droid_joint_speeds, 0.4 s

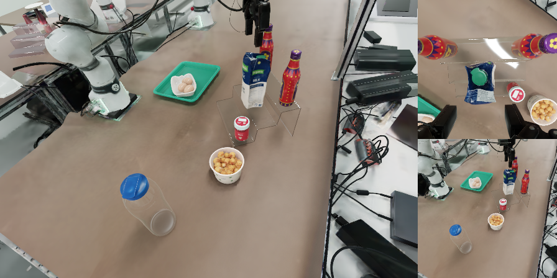R joints -1 23 14 -76 -6 97 -23, 663 107 347, -1 -1 -100, 59 -81 0, 64. Camera 841 -538 648, -35 56 -75, 91 41 -11

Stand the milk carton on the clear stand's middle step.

[0.00, 0.00, 0.00, -0.01, 0.00, 0.00, 0.00, 0.00]
